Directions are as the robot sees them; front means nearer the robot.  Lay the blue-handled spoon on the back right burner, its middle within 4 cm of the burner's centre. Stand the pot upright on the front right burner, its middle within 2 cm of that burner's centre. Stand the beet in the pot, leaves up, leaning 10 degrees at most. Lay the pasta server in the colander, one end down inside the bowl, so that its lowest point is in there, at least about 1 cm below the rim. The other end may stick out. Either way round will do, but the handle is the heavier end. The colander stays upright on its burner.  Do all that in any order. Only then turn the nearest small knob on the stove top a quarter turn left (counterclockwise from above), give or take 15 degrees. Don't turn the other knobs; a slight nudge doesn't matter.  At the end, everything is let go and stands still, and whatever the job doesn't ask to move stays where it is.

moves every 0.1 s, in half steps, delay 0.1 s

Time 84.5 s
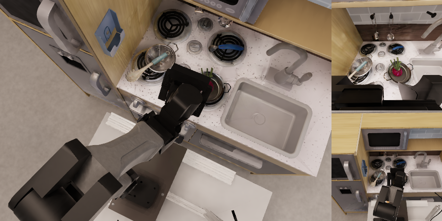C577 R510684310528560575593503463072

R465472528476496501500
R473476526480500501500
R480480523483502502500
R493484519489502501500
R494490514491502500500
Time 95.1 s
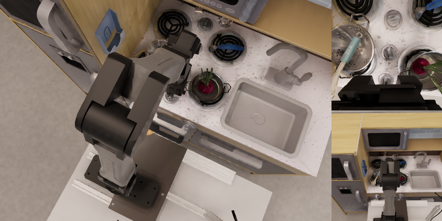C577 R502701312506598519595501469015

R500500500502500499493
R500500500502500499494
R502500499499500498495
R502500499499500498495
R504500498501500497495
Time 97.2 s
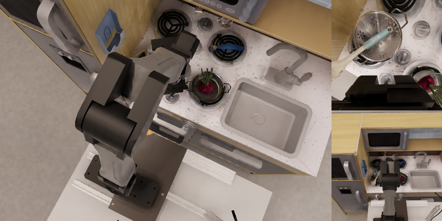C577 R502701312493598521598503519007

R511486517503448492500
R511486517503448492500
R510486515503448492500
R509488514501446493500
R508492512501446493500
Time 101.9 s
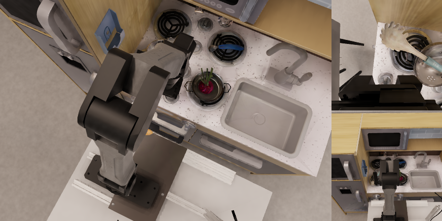C577 R502702312480598505529501596018

hold
hold
hold
hold
hold
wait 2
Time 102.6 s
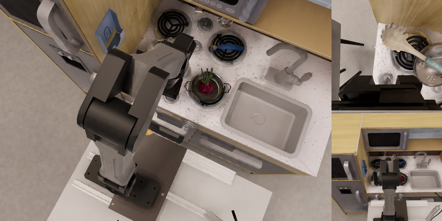C577 R502701312480598506529500596018

R503490505504500498500
R506478513509500496500
R505458511509500496500
R503444507505500497500
R509426491
R519410489505504497500
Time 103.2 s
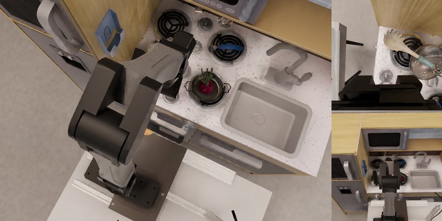C577 R501692309480598505528501596018

R524392490511504495500
R523384489510502493500
R513408489505498497500
R507434492502496499500
R508464503
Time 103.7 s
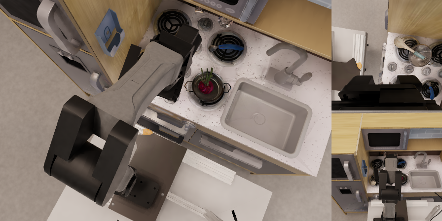C577 R501675302479598505529501596018

R512480512
R516484519505500496500
R515486517505500496500
R514488515
R514488515
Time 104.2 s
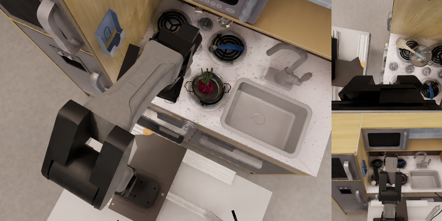C577 R501674302479598505527501596018

R512490512
R509496505
R504502500
R504504498
hold
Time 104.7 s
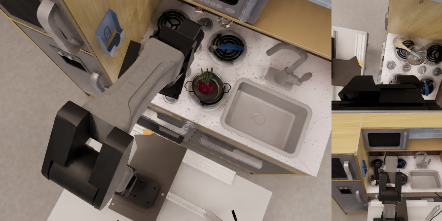C577 R502673304481598507528499596018

hold
hold
hold
hold
hold
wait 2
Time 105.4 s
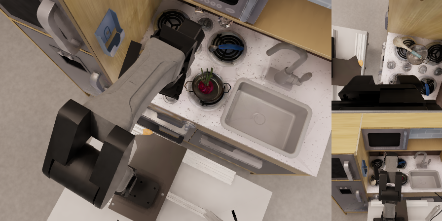C577 R503673304481598506528500596018

hold
hold
hold
hold
hold
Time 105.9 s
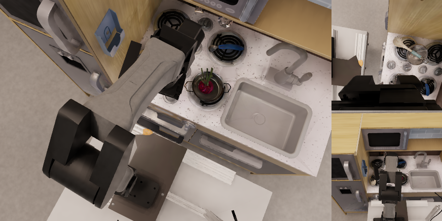C577 R503673304481598506528500596018

hold
hold
hold
hold
hold
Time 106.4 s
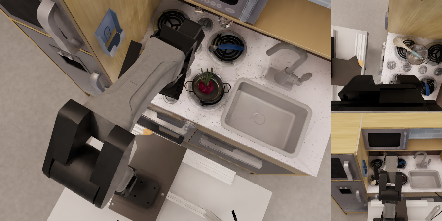C577 R503673304481598506528500596018

done
